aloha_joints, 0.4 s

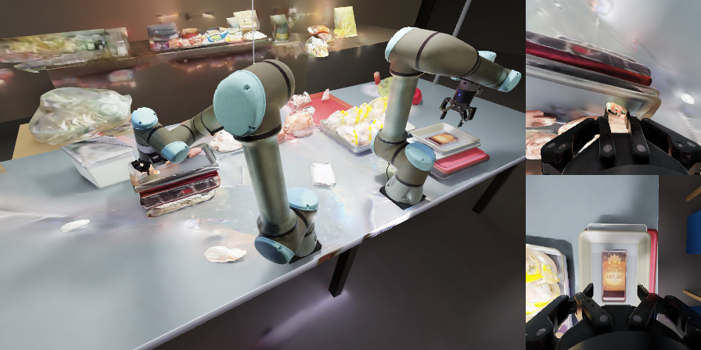R joints 0 -100 117 -107 -90 -177, 132 -683 215, 0 1 -100, -100 5 0, 88. L joints 122 -78 112 -149 -98 17, 466 693 171, 41 11 -90, -25 97 0, 32. Camera -483 666 813, 70 -35 -63, -45 -89 0
[2.135, -1.353, 1.960, -2.607, -1.711, 0.297, 0.37, -0.005, -1.745, 2.044, -1.870, -1.570, -3.087, 1.00]

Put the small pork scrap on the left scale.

[2.134, -1.346, 1.967, -2.622, -1.711, 0.297, 0.57, -0.005, -1.745, 2.044, -1.870, -1.570, -3.087, 1.00]
